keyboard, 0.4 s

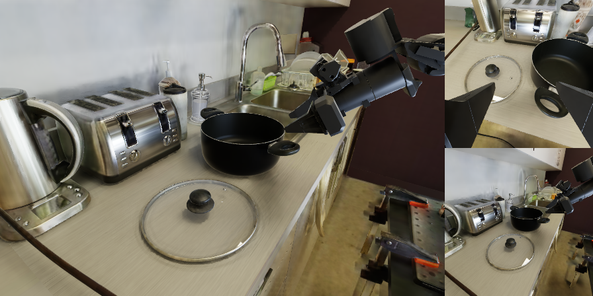R 148 178 477, -78 57 26, 33 2 94, 86. Camera 376, 1 45 89, 100 -1 0

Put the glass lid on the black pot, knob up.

> a74 f48 s36 i1 q8 j3
